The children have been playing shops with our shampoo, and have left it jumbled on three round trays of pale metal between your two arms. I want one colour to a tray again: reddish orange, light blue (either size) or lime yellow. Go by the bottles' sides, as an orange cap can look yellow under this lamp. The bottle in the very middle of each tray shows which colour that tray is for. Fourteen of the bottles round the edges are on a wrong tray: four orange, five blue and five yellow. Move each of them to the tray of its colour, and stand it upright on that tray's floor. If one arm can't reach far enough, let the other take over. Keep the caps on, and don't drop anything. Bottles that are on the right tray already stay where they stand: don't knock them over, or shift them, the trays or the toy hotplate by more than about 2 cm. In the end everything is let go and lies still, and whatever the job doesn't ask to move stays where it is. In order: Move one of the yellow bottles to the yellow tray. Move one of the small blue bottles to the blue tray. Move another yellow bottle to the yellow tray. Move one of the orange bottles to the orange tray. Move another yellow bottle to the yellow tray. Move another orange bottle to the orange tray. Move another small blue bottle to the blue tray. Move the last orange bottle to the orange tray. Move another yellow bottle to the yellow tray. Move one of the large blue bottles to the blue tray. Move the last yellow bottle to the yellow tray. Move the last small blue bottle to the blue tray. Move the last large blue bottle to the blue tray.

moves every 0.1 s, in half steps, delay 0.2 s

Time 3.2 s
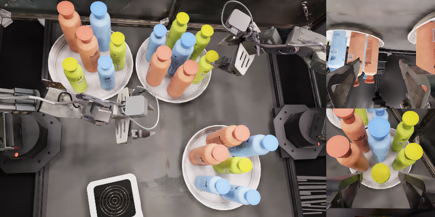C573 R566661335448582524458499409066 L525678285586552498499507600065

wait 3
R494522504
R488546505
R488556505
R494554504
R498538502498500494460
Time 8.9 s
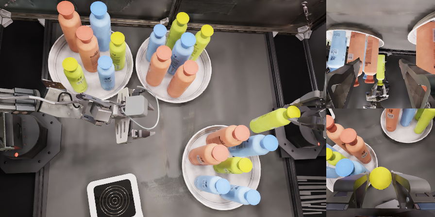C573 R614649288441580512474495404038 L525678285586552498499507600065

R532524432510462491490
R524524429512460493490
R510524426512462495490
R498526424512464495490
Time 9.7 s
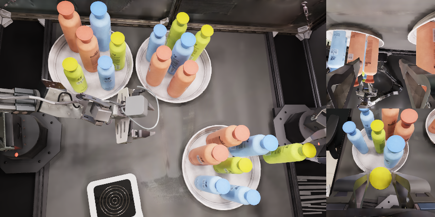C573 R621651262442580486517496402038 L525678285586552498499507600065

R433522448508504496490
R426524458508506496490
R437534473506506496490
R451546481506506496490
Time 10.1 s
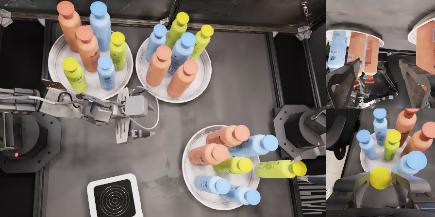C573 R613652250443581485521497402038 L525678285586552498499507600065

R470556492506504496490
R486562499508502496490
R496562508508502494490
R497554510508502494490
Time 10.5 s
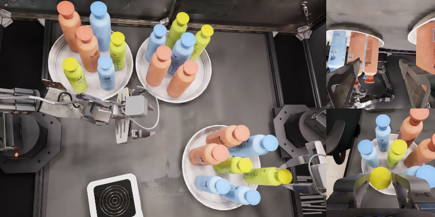C573 R605656246442580485519496402038 L525678285586552498499507600065

R497550510508504494490
R497548512508504496490
R497546512508502496490
R497544510508502494490
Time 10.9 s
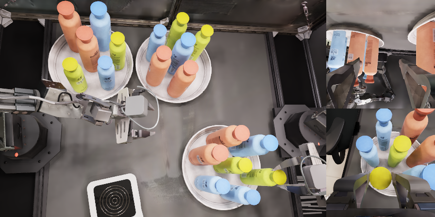C573 R605661246442580485519496402038 L525678285586552498499507600065

R499542510508502494490
R499544512510504495490
R499538512510504495490
R499532512508502494490
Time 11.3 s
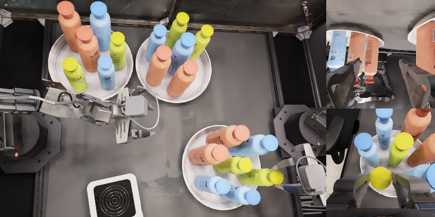C573 R605664246442580485519496402038 L525678285586552498499507600065

R499528512508502496490
R501528512508502494490
R501526512508502494490
R501526512508502494490
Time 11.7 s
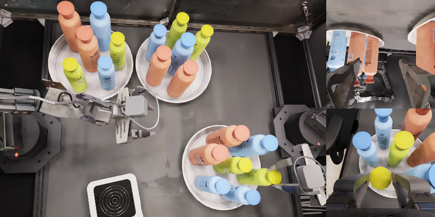C573 R604666246442580486519496402038 L525678285586552498499507600065

R501520510506502496490
R501518510506502496490
R501520510506502496490
R501518510506502496490
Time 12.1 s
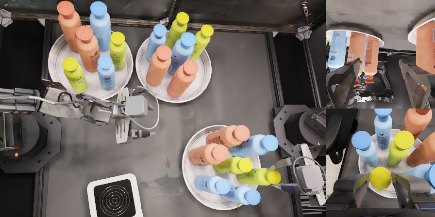C573 R604666246442580486519497402038 L525678285586552498499507600065

R503518510506502494529
R503518510506502494529
R504518508506502494524
R502504502502500498506
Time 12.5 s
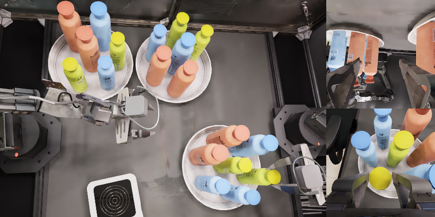C573 R604667246442581488518498402050 L525678285586552498499507600065

hold
hold
hold
R498464498498500502500
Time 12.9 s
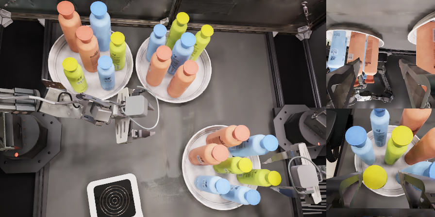C573 R605669247444582490518500402065 L525678285586552498499507600065

R498430498
R472422491496504508500
R451434485495508512500
R431456480497510516500
R419468480497512516500
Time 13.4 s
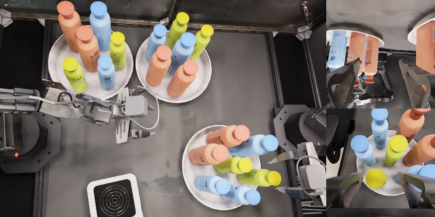C573 R604662247443582490518500402065 L525678285586552498499507600065

R415474478495512516500
R415474480495512516500
R421478480495510516500
R431478480495508514500
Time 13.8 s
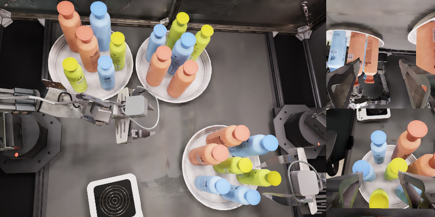C573 R590658244437577494510501401065 L525678285586552498499507600065

R451482485497504512500
R460488490497504510500
R466492490495504510500
R468494492496504508500
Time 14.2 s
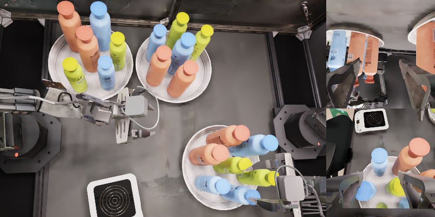C573 R581657242433574496506501400065 L525678285586552498499507600065

R472492495496502508500
R478492495496502506500
R480492495496502506500
R482496495
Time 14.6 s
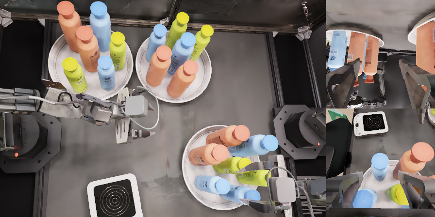C573 R577659241431572497505501400065 L525678285586552498499507600065

R482494497
R484496497
R488492497
R492490498
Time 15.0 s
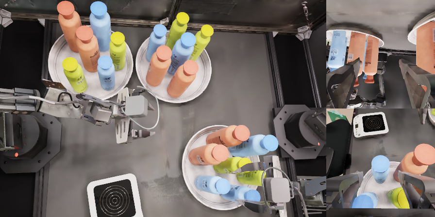C573 R574661241430572497504500400065 L525678285586552498499507600065

R494488498
R496488498
R496486498
R496486498
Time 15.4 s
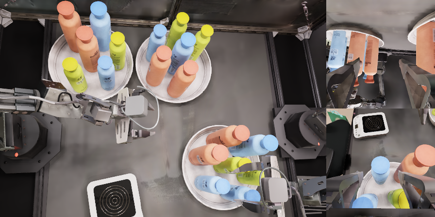C573 R574661241430571497504500400065 L525678285586552498499507600065

R496488498
R496490498
R498492498
R500496500
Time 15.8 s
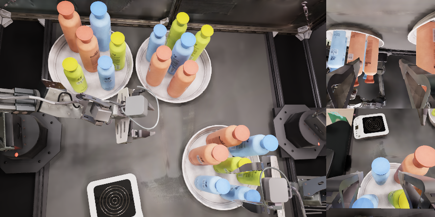C573 R573661240430571497504500400065 L525678285586552498499507600065

R500496500
hold
hold
hold
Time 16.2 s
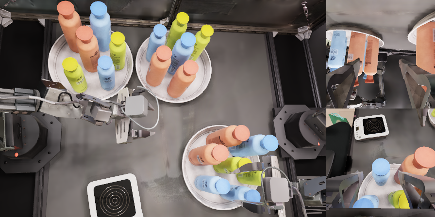C573 R573660240429571497504499400065 L525678285586552498499507600065

R484520499
R468540498
R464554500
R470554502
R486540503504498496460
R496526504504498496460
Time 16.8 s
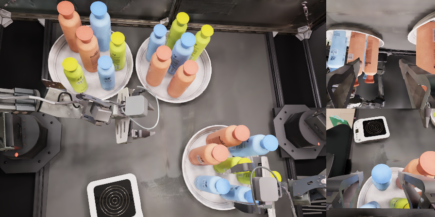C573 R568664240428569496504498400065 L525678285586552498499507600065

R504520502504498496460
R504518502504498496462
R504518502504500496462
R506520504504500496462
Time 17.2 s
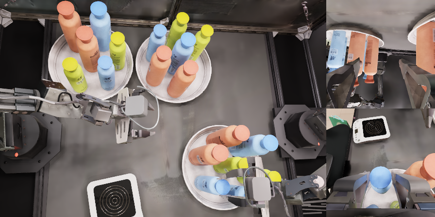C573 R566666240428569496504498400038 L525678285586552498499507600065

R506500502
R506480504
R506444502
R502408500
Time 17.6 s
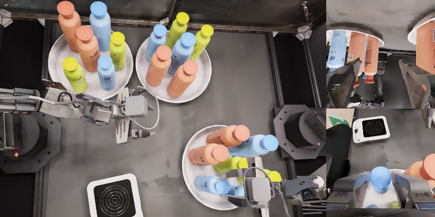C573 R566666240428569496504498400038 L525678285586552498499507600065

R498416496
R500444494494500504490
R502472494
R498476496
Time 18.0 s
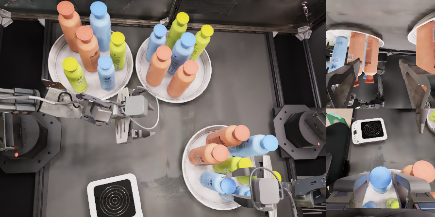C573 R567658241430572499504502400038 L525678285586552498499507600065

R498476496496498504490
R498476494496498506490
R498480496
R498488498
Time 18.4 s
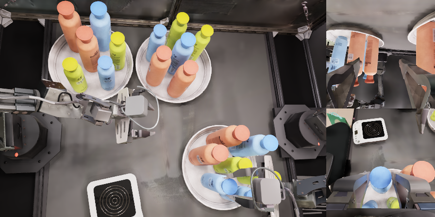C573 R567656241431572498504501400038 L525678285586552498499507600065

R498494498
hold
hold
hold
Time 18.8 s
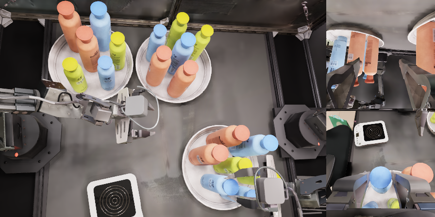C573 R567654241430571497504500400038 L525678285586552498499507600065

hold
R474500503500504500490
R448500505502506500490
R427504516502510498490
R418510530502510496490
R422512540502510496490
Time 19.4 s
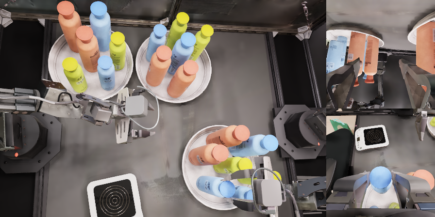C573 R562652240428570497503499400038 L525678285586552498499507600065

R426512546500510498490
R437510559500510498490
R446510567500512498490
R464510576500510498490
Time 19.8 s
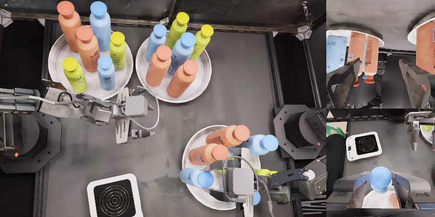C573 R550653246429570502498500400038 L525678285586552498499507600065

R474510581500510498490
R490512584500508498490
R504510584500508498490
R520508585498506498490
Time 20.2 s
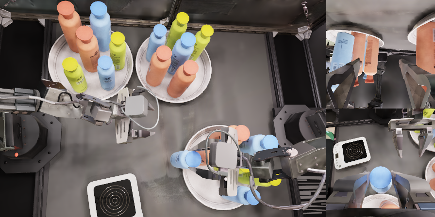C573 R542653259429570506491500400038 L525678285586552498499507600065

R530506584498506498490
R536508582498506498490
R542508578498506498490
R546510576498506498490
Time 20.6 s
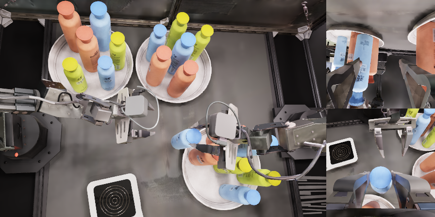C573 R544653274429570509488500401038 L525678285586552498499507600065

R546510574498506498490
R546510574498506498490
R548512575498508498490
R548512575498510498490
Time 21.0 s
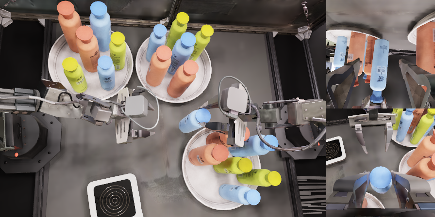C573 R551653287429570511485500401038 L525678285586552498499507600065

R546514574498510498490
R544514572498510496490
R542516574496512496490
R540516576496514498490
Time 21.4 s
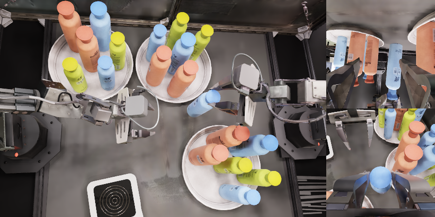C573 R557652299429569514481501402038 L525678285586552498499507600065

R536518576496516498490
R526518577496516498490
R518516581496516498490
R508516583496518496490
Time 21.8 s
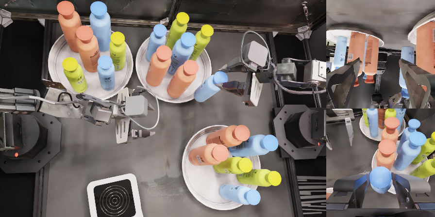C573 R564652314431569520472501404038 L525678285586552498499507600065

R496514584496518498490
R486518575496514498490
R481524565496512498490
R484542543496508498490
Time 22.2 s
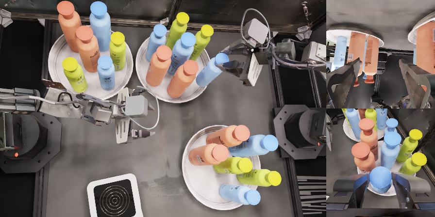C573 R565653329434570527463501407038 L525678285586552498499507600065

R489552521
R494554508
R500546502
R504544500
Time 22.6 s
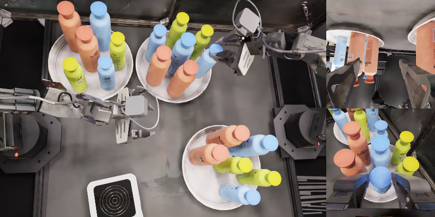C573 R563656336434569530459500409038 L525678285586552498499507600065

R504546500
R504548500
R506546500
R506544500
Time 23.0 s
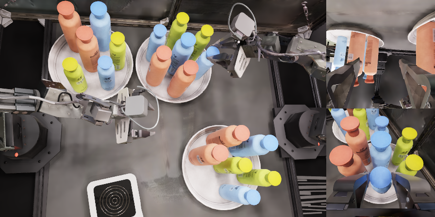C573 R562660336434569529460500408038 L525678285586552498499507600065

R506540500
R506540500
R506538500
R506532498
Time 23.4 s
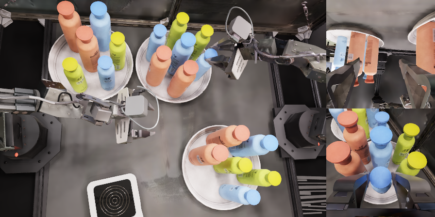C573 R562663336434569529460500408038 L525678285586552498499507600065

R506528498
R508524500
R506524498
R508524500
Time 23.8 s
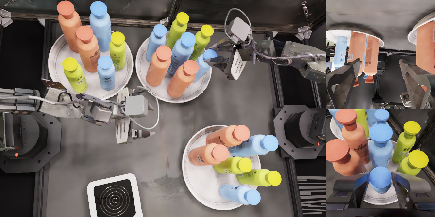C573 R562665336434569529460500409038 L525678285586552498499507600065

R506520500
R504518498
R506518498
R506516498
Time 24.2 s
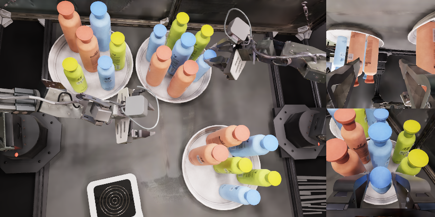C573 R562666336434569529459500409038 L525678285586552498499507600065

R504516496
R506516496
R506516496498502496528
R506518496498502496528
R504514496498500496524
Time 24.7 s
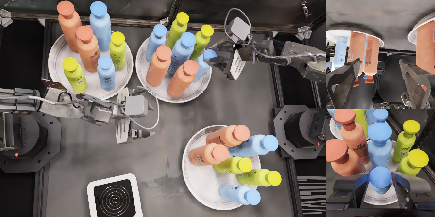C573 R562666336434569529459499409039 L525678285586552498499507600065

R500500498500500500507
R498496498
R498496500
R498496500
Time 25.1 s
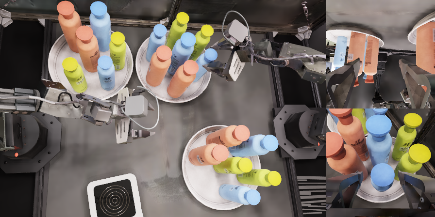C573 R563669336436571529458500409065 L525678285586552498499507600065

R508460494498500498500 L480480503510496503500
R520426491498500496500 L462460506520490505500
R524408509496504492500 L443454513526486507500
R527410527495510488500 L435462521523482511500
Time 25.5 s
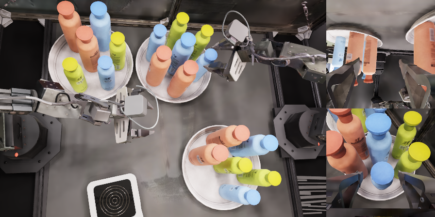C573 R564669336437572529458500409065 L524678286585552499497506600065

R528430545493514486500 L428476532517478517500
R531442558493518486500 L426482538513474521500
R527456555493516488500 L426484540507474522500
R522464549495514490500 L426482538505474524500
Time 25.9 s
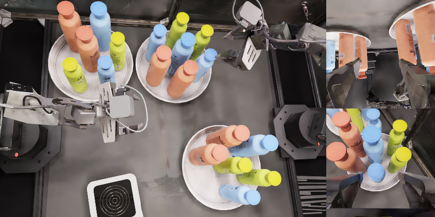C573 R569655339445579528454500411065 L512669291580556519484490598065

R512474531496508494500 L430474538497476512500
R505484518 L434470537494478502500
R499490510 L436470541492476496500
R498490506 L432474545490474495500
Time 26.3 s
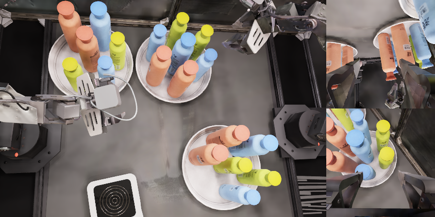C573 R573650345452583529448500414065 L500667297570564530473486595065

R498492506 L432480543490476497500
R498492506 L430480544488474495500
R498494504 L432480543490472495500
R500496504 L432478543490468495500
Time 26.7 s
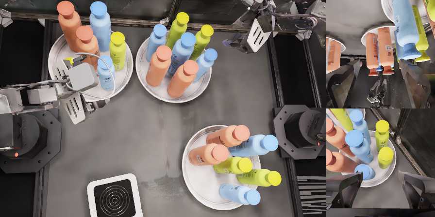C573 R573650346452583529448500415065 L487660305568564537457493590065

L436476541492468498500
L438474541494468498500
L461480528496480498500
L465486524496482502500
